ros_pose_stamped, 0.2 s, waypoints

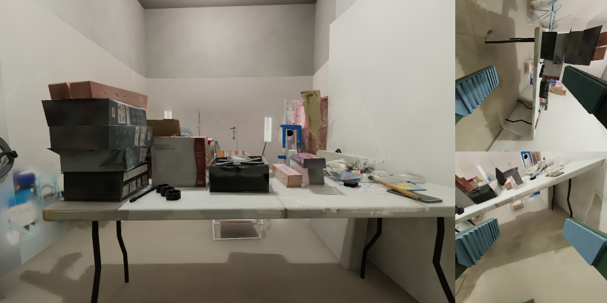R 344 -476 103, 93 -2 -37, -14 -94 -30, 86. L 337 477 117, 94 1 -34, 34 3 94, 86. Base. Head 0 6. Camera 114 -2 279, 99 1 -10, 1 -100 0
right_pose: {position: {x: 0.3440, y: -0.4760, z: 0.1025}, orientation: {x: -0.816, y: 0.143, z: -0.554, w: 0.085}}
right_gripper: {position: 0.0858}
left_pose: {position: {x: 0.3365, y: 0.4772, z: 0.1168}, orientation: {x: 0.570, y: 0.589, z: 0.402, w: 0.408}}
left_gripper: {position: 0.0857}
base: {forward: 0.0000, left: 0.0000, turn_left: 0.000}
head: {pan: 0.000, tilt: 0.105}

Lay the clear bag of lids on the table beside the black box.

right_pose: {position: {x: 0.3440, y: -0.4757, z: 0.1175}, orientation: {x: -0.816, y: 0.143, z: -0.554, w: 0.085}}
left_pose: {position: {x: 0.3369, y: 0.4774, z: 0.1312}, orientation: {x: 0.570, y: 0.591, z: 0.401, w: 0.407}}
